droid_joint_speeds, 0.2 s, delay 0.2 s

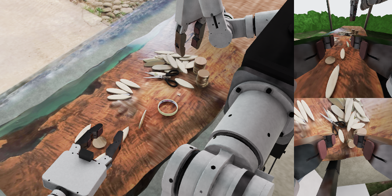R joints 161 -112 -87 -83 159 -153 -162, 424 -273 181, 1 0 -100, -32 -95 -1, 74. L joints -81 -56 81 -105 -111 78 79, 434 240 132, 22 -95 -21, -97 -22 -3, 71. Camera -55 689 1021, 40 -55 -74, -81 -59 0

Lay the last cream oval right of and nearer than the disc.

[0.00, 0.00, 0.00, 0.00, 0.00, 0.00, 0.00, 0.28, 0.01, 0.14, -0.15, -0.02, -0.12, 0.08, -0.09, 0.30]
